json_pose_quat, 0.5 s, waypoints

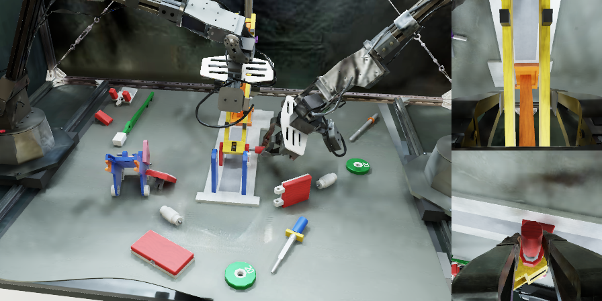R 59 -71 49, 23 50 -84, -96 0 -27, 15. L 146 -2 137, 50 2 -86, -1 100 2, 47. Camera -745 -87 587, 82 11 -56, 13 -99 0
{"right": {"position": [0.059, -0.071, 0.049], "rotation": [0.272, -0.701, 0.653, 0.087], "gripper": 0.015}, "left": {"position": [0.146, -0.002, 0.137], "rotation": [0.260, -0.002, 0.966, 0.012], "gripper": 0.047}}

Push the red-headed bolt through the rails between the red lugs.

{"right": {"position": [0.059, -0.059, 0.050], "rotation": [0.271, -0.699, 0.657, 0.083], "gripper": 0.008}, "left": {"gripper": 0.004}}
